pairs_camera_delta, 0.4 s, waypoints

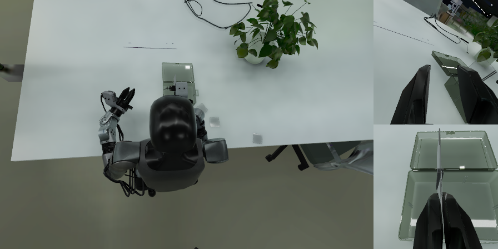R -46 -152 887, -21 -64 74, 97 -5 24, 1. L -245 -150 842, 44 -84 31, 84 26 -48, 27. Camera 926, 16 -26 -95

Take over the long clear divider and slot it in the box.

R: position x=-2 y=+5 z=+5 rotation rx=-2.3 ry=+1.8 rz=-0.5 grip=-1 | L: position x=-9 y=+2 z=+0 rotation rx=+0.0 ry=-1.7 rz=-0.6 grip=-1
